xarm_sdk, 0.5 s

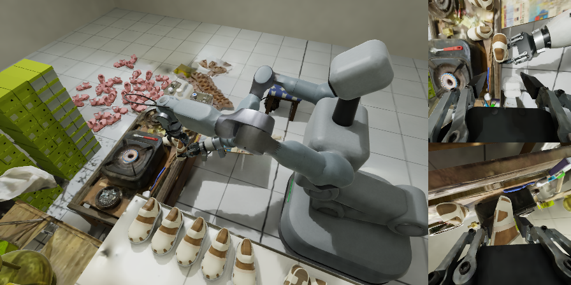R 668 127 114, 84 39 -37, -27 90 33, 47. L 641 161 249, 12 -20 -97, -99 -7 -11, 73. Camera 220 738 1093, 24 -59 -77, -93 -37 0
right.set_servo_cartesian([667.7, 126.8, 113.8, 138.2, 60.1, 159.1])
right.set_gripper_position(394)
left.set_servo_cartesian([641.2, 160.8, 249.3, -173.6, -11.7, -87.5])
left.set_gripper_position(614)

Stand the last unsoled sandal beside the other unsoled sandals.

right.set_servo_cartesian([667.9, 127.2, 114.7, 137.8, 60.2, 158.9])
right.set_gripper_position(29)
left.set_servo_cartesian([645.3, 143.0, 237.6, -173.3, -13.3, -87.3])
